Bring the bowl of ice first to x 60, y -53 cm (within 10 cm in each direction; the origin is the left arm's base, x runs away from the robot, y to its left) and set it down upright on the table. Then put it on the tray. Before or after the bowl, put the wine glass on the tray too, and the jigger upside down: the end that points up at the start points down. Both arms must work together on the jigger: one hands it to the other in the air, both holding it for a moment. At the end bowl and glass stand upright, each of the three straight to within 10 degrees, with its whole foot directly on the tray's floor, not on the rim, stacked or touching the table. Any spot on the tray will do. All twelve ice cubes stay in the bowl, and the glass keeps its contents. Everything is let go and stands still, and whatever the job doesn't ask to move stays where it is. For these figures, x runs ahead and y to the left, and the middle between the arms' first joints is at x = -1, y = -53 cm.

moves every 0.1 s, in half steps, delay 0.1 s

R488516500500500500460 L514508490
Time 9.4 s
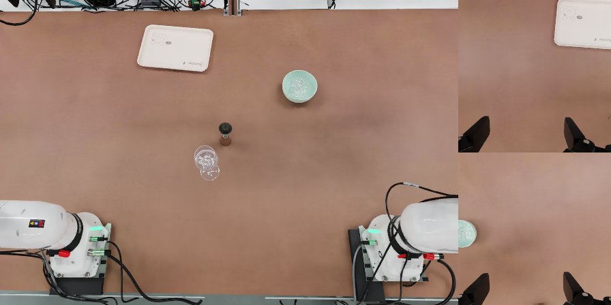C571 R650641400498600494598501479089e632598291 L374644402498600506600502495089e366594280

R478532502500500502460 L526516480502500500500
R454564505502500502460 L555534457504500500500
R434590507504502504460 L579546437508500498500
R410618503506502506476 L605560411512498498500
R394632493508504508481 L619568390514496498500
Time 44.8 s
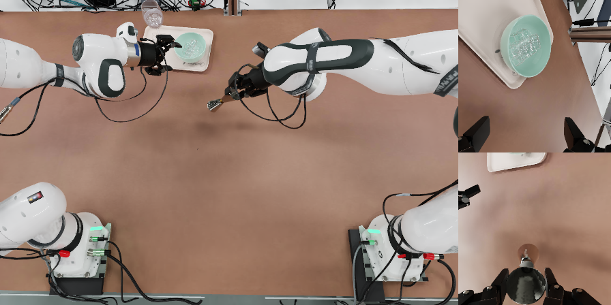C571 R497718381427568499568573502047e616613315 L449723420566561543545422543089e340629330

R479452612497504584490 L541426433543526437500
R476442620497506588490 L539418433543526435500
R476436622495506592490 L539410437541524435500
R482430626495508592490 L535404444541520435500
R485434616497508580490 L533404456535516442500
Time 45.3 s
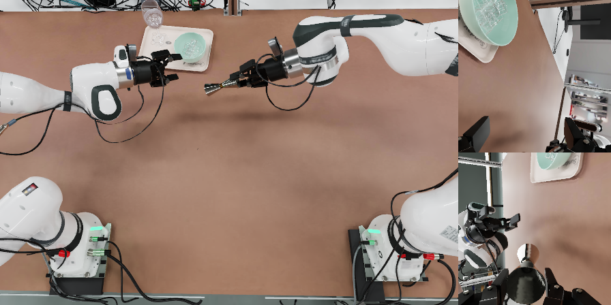C571 R498714393405532495532595501047e634630333 L455719409587529539525405517089e317662332

R489438606497510570490 L532406464531514450500
R489444588499512554490 L530410478525510460500
R491446574501512542490 L528416492522506468500
R493450560500512530490 L524426502518504476500
R497452552500510524490 L522436508514502484500
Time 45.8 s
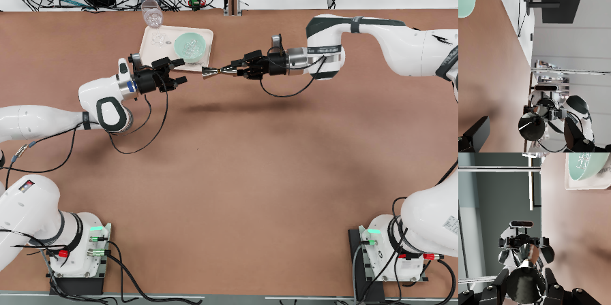C571 R496712402400508495508600499047e641647341 L461714403593506535504400505089e310693327

R501456548500510520490 L512442508512502490500
R503460544502510518490 L506448506508502494500
R503464544500510516490 L502448504506502494500
R503466542500510516490 L498450502504502494500
R504472538500510514490 L498452500504502494500
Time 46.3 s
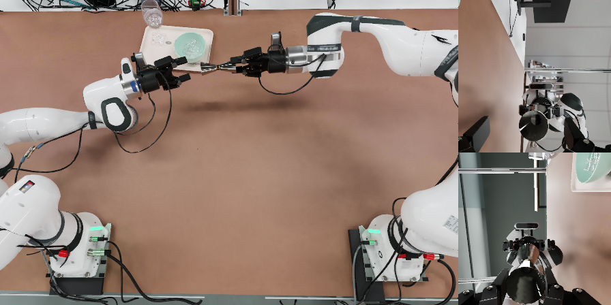C571 R496708404400504496504600499047e641649342 L463713404593503536503400501089e312698327

R504482528500508512490 L498452498504502494500
R504492514500504508490 L498460498502502494500
R502498504 L498474498
L496490500
R498500494 L496500500
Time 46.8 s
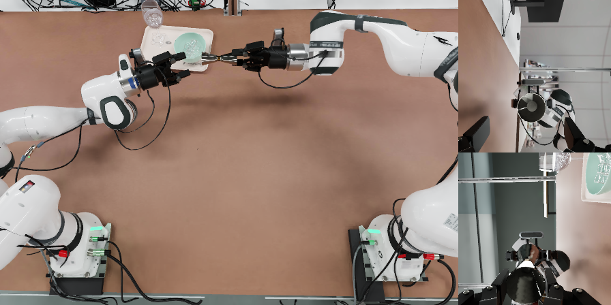C571 R497706409400498500498600499047e643651342 L463706404594500535500400500089e312697328

R496500494 L496504500
R498500494 L496504500
R500502496 L498504498
R500504496 L498506498
R500504496 L498506498
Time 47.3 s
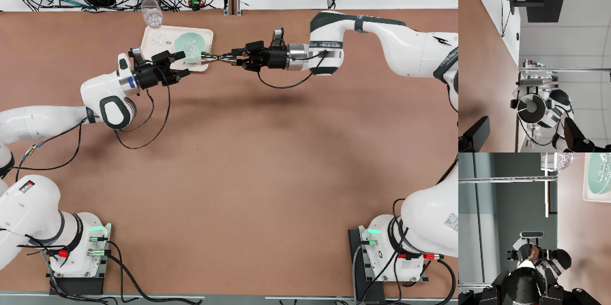C571 R496706408400497500497600499047e643652343 L463706405594500535500400500089e312697327

R500504496 L498506498
R500504496
R500504496
R500504496
R500504496
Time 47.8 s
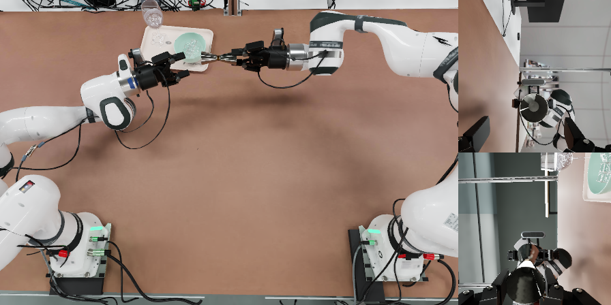C571 R496706408400498500498600499047e643652343 L463707404594500535500400500089e312698328

R500504496 L508496504
R500506496 L518494508
R502506496 L538492516
R502504498 L558488523e553468553
R502504498 L574486529e569462565
L582486537
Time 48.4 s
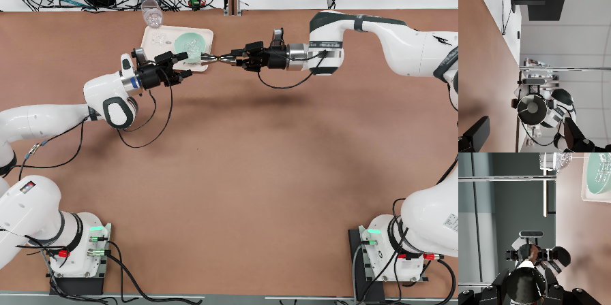C571 R496706408400499500499600500047e642651342 L467706405594500534500400501089e316697331

L570490535
L554486527
L530488522
L510490518
L502492514
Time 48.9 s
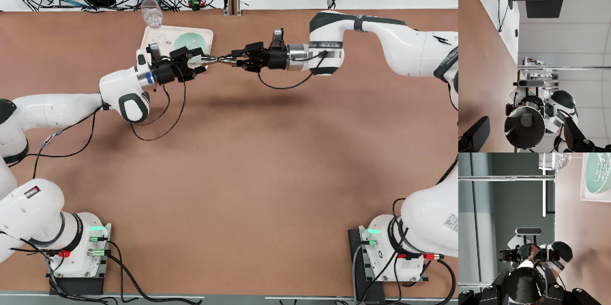C571 R496706408400500499500600500047e642651342 L477706408594500534500400500089e325694338

L500492510
L500492508
L502492508
L502494506
L504496504
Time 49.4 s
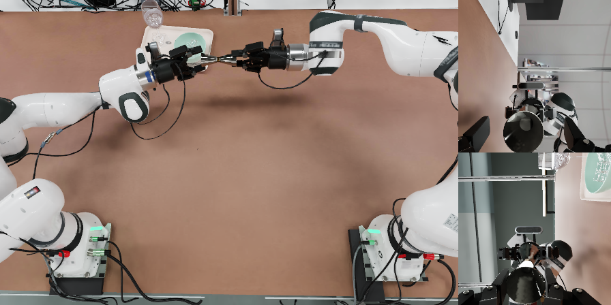C571 R496706408400500499500600500047e642651342 L477706410594500535500400500089e326693339

L506498500
L504498500
hold
hold
hold
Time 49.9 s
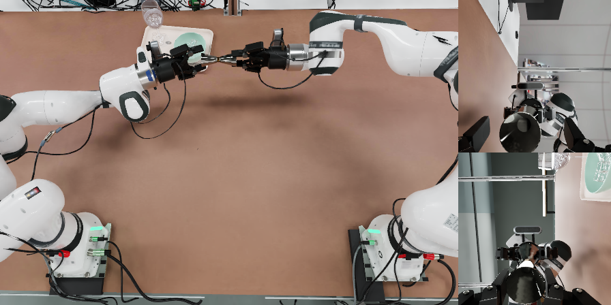C571 R496706408400500499500600500047e642651342 L477705410594500535500400500089e326692339

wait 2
L500508498500498500460e504490504
L502514492500498500460e506490506
L502514492500500502460
L504514490502500502460
L502510492502500502460
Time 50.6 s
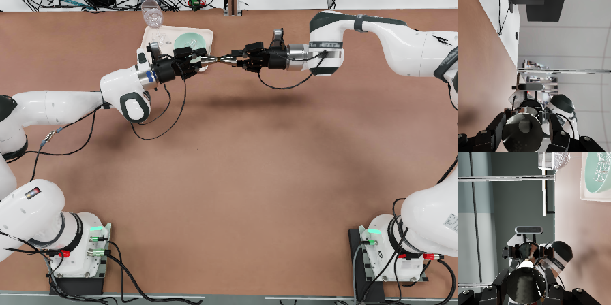C571 R496706408400499499499600500047e642651342 L477706410593500536499400501049e327691340

L502504492502500502460
L502504492502502502460
L502504492502502502460
L502504492502502502460e500492502
L502504492e500492502
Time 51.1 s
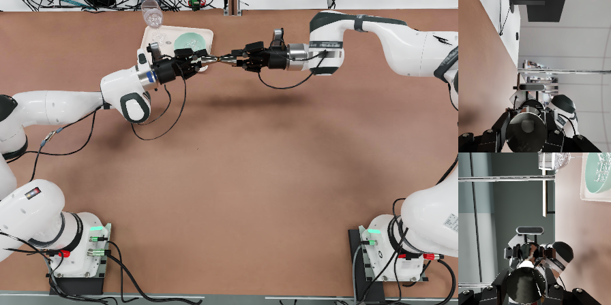C571 R496706408400499500499600500047e642651342 L477706410593500536499400501046e327691340

L502504492
L502504492
L502504494
L502502496
L502502498
